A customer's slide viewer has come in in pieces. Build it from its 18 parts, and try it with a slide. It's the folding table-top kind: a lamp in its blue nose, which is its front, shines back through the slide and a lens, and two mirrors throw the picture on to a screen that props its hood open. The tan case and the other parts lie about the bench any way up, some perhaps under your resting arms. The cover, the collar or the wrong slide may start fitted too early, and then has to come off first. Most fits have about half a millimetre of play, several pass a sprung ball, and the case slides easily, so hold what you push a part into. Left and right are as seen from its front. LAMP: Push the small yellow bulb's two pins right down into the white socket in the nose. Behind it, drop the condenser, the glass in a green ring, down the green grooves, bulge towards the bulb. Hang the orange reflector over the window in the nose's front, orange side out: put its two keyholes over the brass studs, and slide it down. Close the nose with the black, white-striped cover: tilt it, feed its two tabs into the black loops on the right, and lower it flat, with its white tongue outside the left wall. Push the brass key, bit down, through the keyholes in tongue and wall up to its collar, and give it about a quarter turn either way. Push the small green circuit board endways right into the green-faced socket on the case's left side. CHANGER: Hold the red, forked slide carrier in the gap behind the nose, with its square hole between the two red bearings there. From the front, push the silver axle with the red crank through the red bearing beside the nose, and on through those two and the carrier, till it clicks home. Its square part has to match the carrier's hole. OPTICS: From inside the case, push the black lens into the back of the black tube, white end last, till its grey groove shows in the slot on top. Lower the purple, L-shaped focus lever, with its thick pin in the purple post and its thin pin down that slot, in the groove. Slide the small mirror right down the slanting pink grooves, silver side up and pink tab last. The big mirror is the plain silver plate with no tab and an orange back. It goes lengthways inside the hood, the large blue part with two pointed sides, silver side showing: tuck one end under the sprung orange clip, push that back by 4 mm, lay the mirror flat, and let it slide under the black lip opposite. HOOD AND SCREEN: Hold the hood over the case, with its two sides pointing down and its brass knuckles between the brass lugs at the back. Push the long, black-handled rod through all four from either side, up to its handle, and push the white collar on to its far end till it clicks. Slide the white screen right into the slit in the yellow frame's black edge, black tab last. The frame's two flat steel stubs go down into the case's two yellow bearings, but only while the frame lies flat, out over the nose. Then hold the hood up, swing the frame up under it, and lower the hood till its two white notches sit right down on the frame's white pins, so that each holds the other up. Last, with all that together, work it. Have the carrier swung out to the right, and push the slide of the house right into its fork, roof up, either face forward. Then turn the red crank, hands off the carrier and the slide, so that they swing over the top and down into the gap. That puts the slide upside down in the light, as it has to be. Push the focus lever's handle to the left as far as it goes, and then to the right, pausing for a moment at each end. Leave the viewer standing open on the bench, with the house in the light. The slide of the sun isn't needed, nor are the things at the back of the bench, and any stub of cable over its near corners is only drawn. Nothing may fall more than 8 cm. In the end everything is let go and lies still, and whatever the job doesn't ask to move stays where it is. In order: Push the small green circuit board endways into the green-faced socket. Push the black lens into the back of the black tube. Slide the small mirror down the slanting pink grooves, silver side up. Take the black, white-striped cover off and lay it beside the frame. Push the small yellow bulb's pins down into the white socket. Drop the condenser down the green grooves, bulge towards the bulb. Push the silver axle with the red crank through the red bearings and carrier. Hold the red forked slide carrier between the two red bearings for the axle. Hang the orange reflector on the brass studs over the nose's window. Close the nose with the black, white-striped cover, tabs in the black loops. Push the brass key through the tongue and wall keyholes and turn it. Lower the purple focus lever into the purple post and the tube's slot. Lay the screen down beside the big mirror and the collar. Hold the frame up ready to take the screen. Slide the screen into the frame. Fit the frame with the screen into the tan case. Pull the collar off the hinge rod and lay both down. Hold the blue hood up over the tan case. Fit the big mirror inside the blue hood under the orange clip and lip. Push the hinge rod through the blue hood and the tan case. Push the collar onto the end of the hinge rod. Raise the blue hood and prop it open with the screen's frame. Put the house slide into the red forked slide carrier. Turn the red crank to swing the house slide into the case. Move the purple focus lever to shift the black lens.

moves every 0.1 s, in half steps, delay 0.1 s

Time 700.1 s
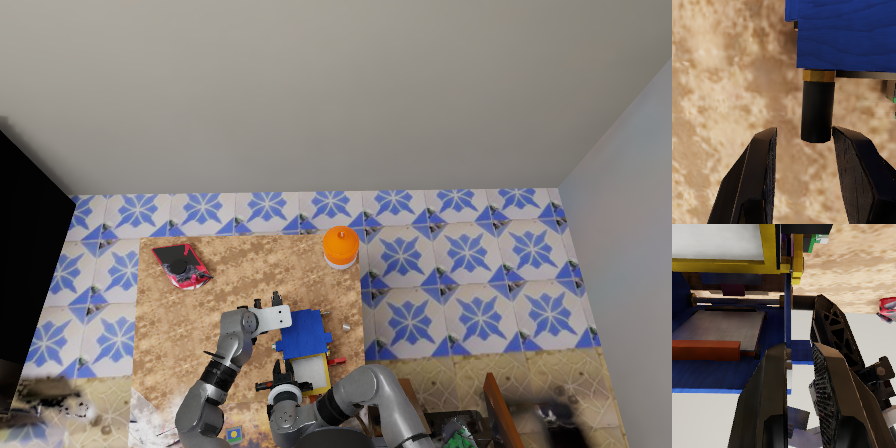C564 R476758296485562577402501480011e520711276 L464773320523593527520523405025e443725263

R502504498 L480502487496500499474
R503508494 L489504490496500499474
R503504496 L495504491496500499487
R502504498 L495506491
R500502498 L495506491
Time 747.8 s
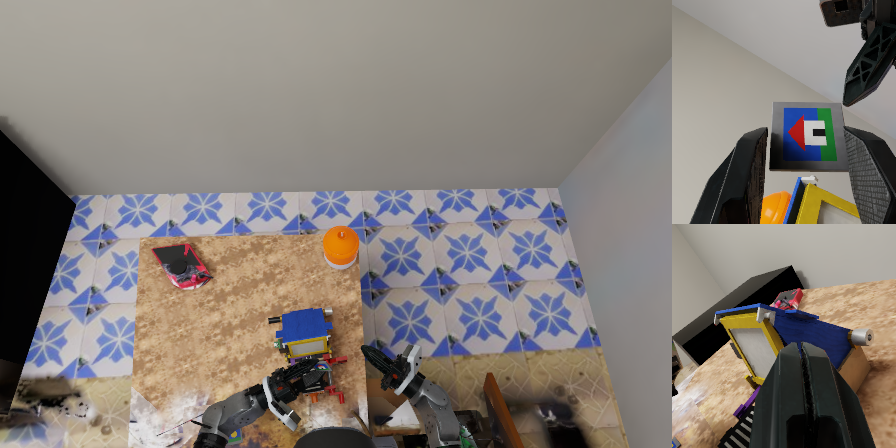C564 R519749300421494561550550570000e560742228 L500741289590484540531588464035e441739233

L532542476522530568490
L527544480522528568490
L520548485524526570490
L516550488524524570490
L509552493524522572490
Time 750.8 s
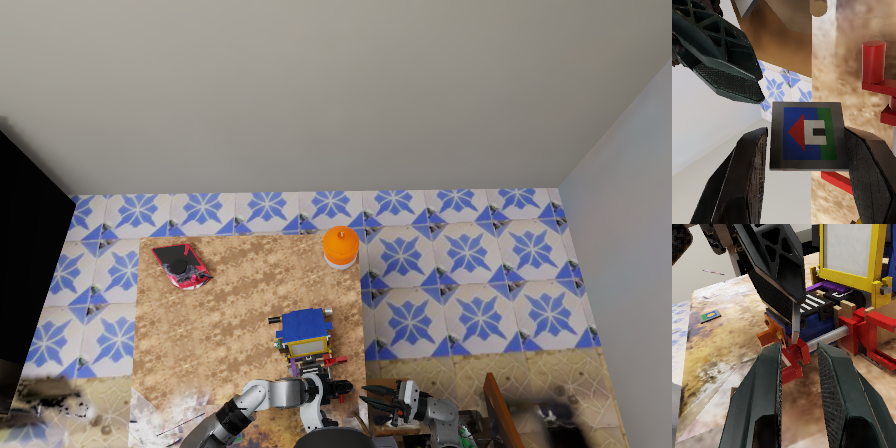C564 R519767279404497526525522594016e560742230 L511767282566574514425566503034e444736250

hold
hold
hold
hold
hold
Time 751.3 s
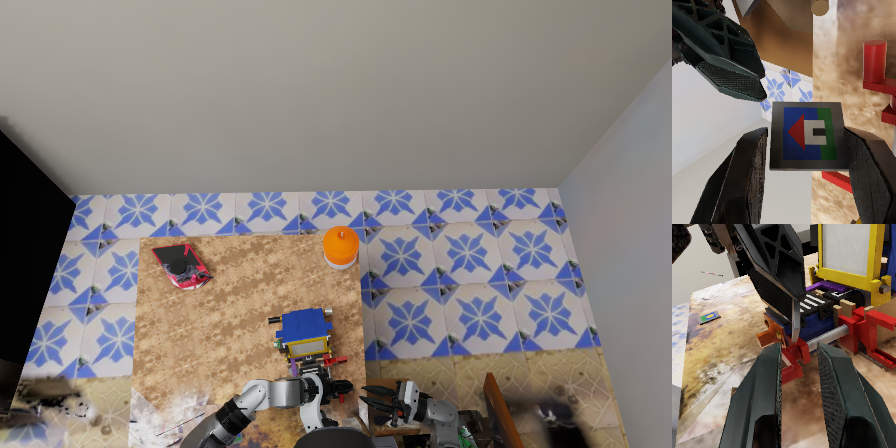C564 R519767279404497527526523594016e560742229 L511767282566574514425566503034e444736250

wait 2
R494498501
R488498502
R485498504502500500500
R485500504
R483502504
R483500504
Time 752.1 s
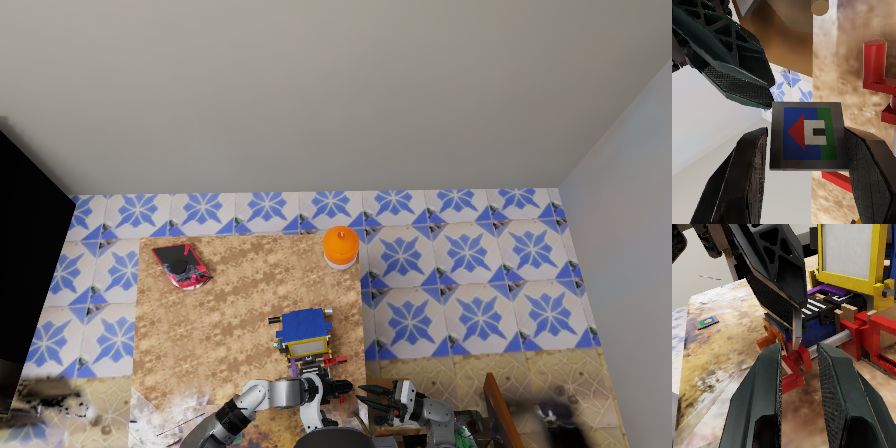C564 R517767280404496528527523594016e559743229 L511767282566574514425566503034e444736250

R483500506e507498509
R483498506e507498509
R485496506
R483498506
R483498506
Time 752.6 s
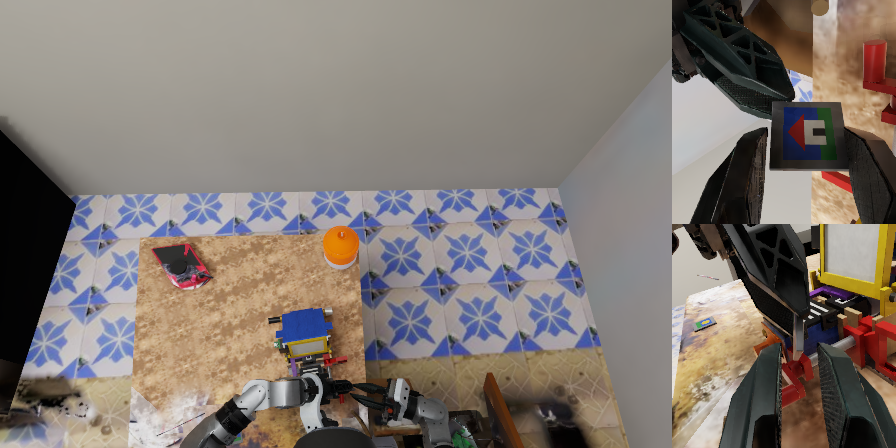C564 R514767281404497528526523594016e560743230 L511767282566574514425566503034e444736250

R483498504
R490500503
R494498501
R498500502502498498484
R498500500502498498484
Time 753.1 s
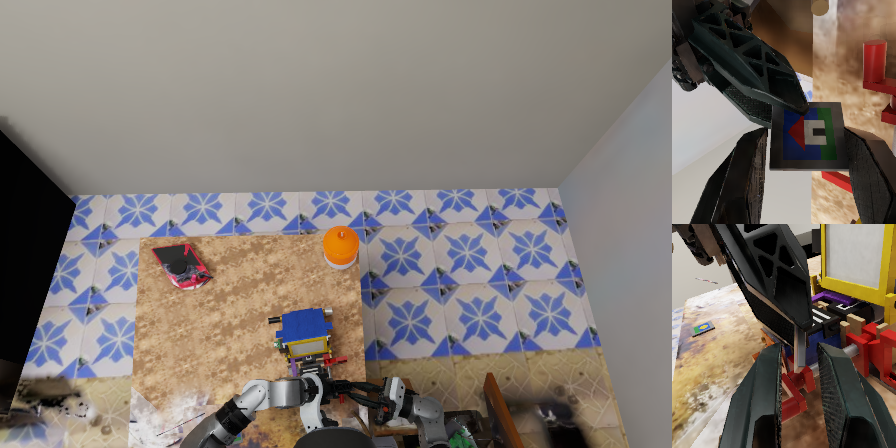C564 R512767281404496528527523594011e559743231 L511767282566574514425566503034e444736250

R498500500502498498495
hold
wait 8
L500500502
L500500502498500500514
L500500502498500500512
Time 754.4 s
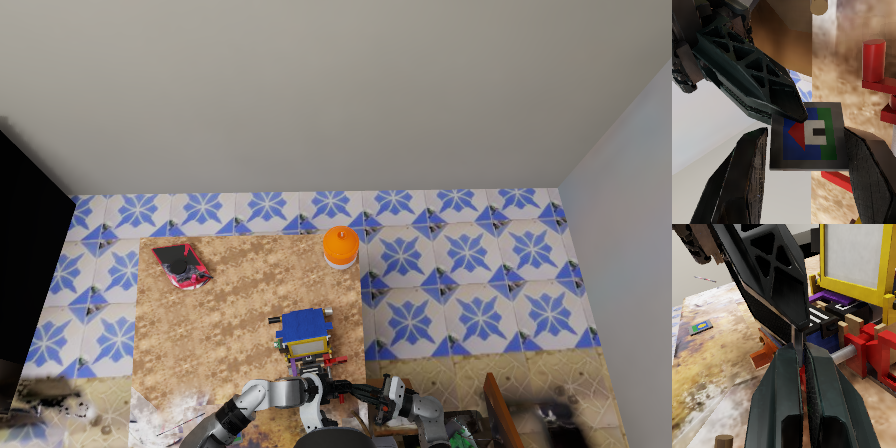C564 R512767282404497528527522594003e559743231 L511767282566574514425566503035e444736250

L500500500498500500510
R503500508
R503500507
R503500505
R503500505 L493492495
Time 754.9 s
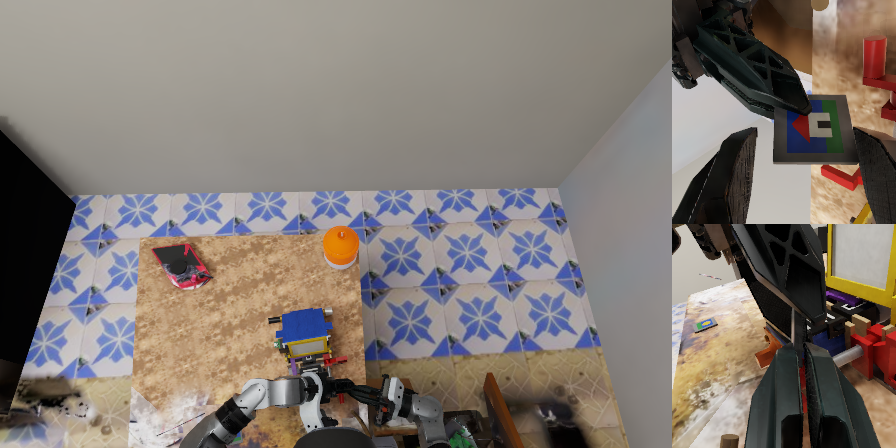C564 R511767281403497526525521595003e559743231 L511767282566574514425566502045e443735250

R503500505 L485484494
R503500505 L471470494500498498500
R503500505 L465462493
R503500505 L443458502499484494500
R503500505 L429456514498470488500
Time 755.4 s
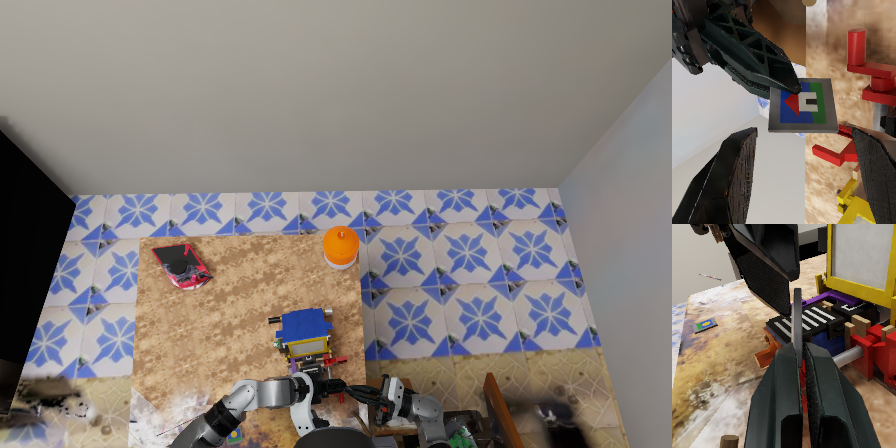C564 R511766281403497526525521595003e559743231 L505762282566574515425566500045e439732247

R502500502 L400480532495450479500
L386498546496438473500
R502482502500502498498 L383532552497436477460
R502462502501502496498 L391550551501442482460
R504446511503492482498 L411562542502456488468
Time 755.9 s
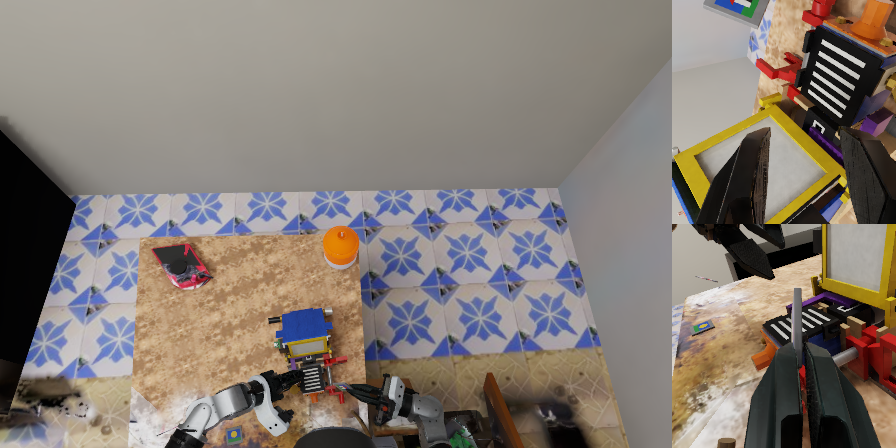C564 R512765281404498527526522594003e560742231 L484763287567565536442576470022e431727233

R507440521504484470498 L427564530499466492488
R511464532507474453498 L447554517499478496500
R514488540508470445498 L460546508496484499500
R520514545509468437498 L478530499496492501500
R526526542506468434498 L489520494
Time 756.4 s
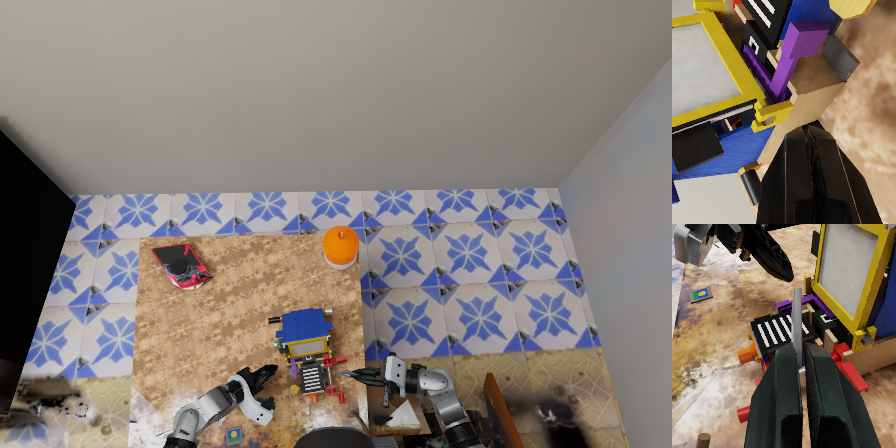C564 R514757288404526512515509598003e570735239 L472773293561561550456579458000e432729230

R530534543506470432498 L493508495
R534538543506470430498 L495508495
R534550541508472434498 L495506495
R536560542507474438498 L495506495
R530572531504484456498 L495506495
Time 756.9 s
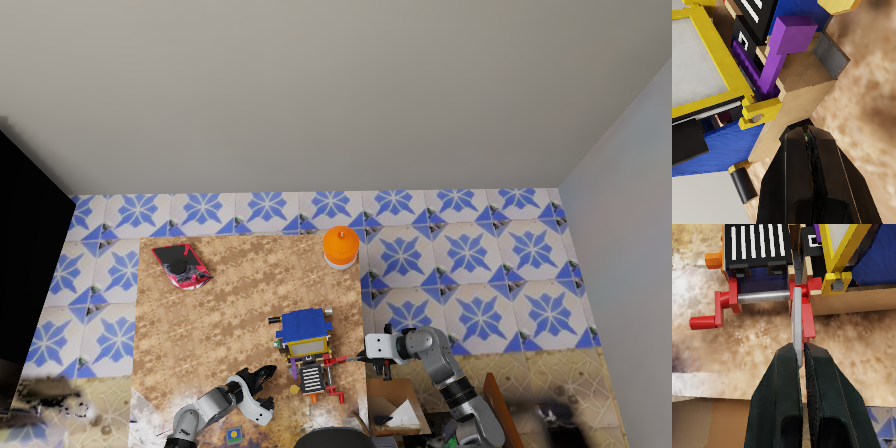C564 R518763297426567493491501600003e570728258 L472774293561561551456579458000e432730230

R521572521504490472498 L495506495
R516558513502496486498 L495506495
R512540516505498493498 L497506495
R508518515505500497498 L497504495
R504504513 L498504498
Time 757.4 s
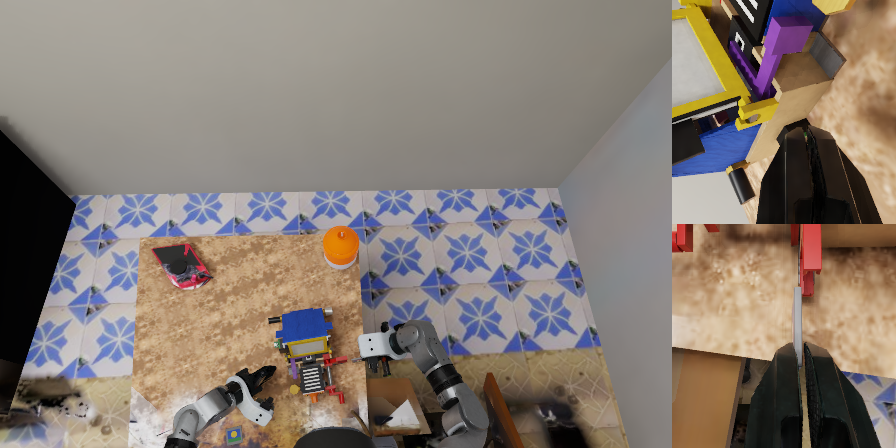C564 R521777299439578487484503599003e564728263 L471775293561561550456579458000e432730230

R504494513
R502492512
R502492512
R502492512
R502492512
R503494510
R503496508
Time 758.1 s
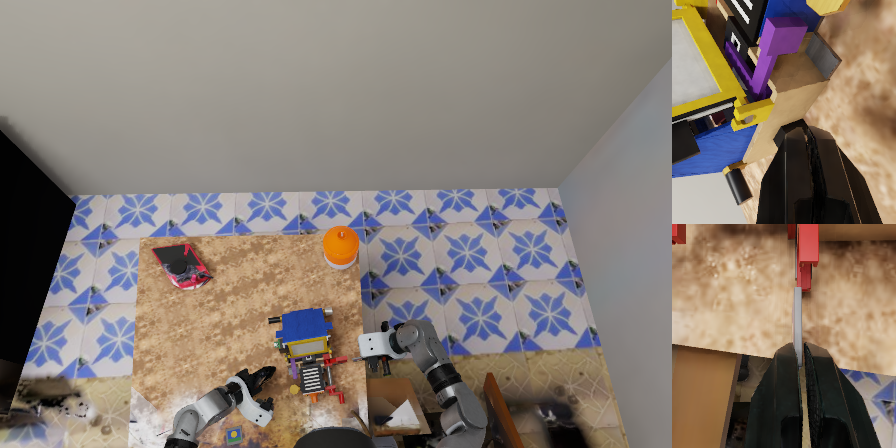C564 R522777300439579488483503599003e564728264 L471775293561562550455579457000e432730230

R501498506
R501498504
R501498504
hold
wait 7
L504504503
